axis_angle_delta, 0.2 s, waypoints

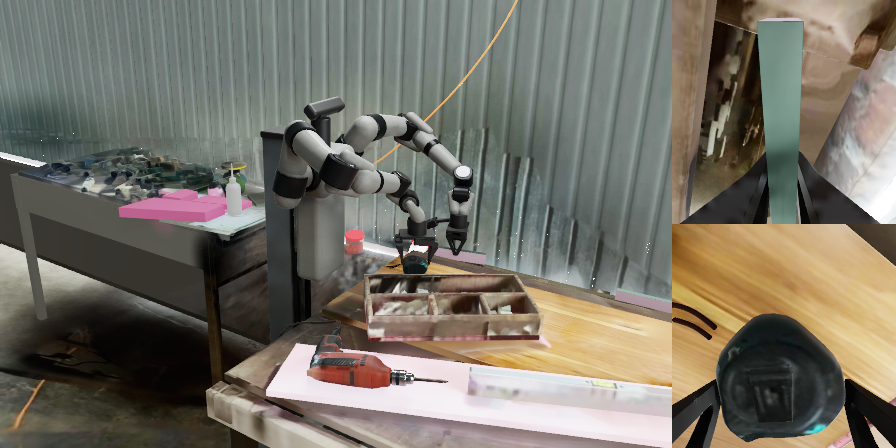R 348 15 66, -1 0 -100, 88 48 -1, 76. L 379 288 7, 0 0 -100, -23 97 0, 16. Base. Camera 1029 -1625 827, -47 81 -34, 86 50 0

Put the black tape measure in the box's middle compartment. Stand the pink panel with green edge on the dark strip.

right position: -0.1 0.2 0.1; rotation: 0.98 0.02 0.21 0.5; gripper: 3.5
left position: 0.0 0.1 0.2; rotation: -0.78 0.30 -0.55 0.1; gripper: 0.0
base: 0.0 0.0 0.0
